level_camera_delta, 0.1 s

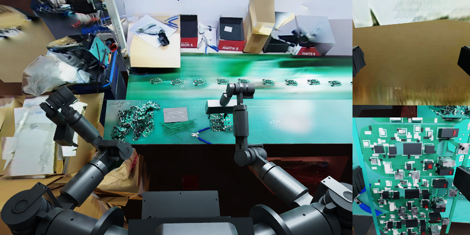R 242 1185 559, -4 100 0, 100 4 5, 88. L -498 1065 394, 0 100 0, 2 0 100, 96. Camera 1266, 0 91 42, 100 0 0

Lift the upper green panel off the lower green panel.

R475482486501485508489
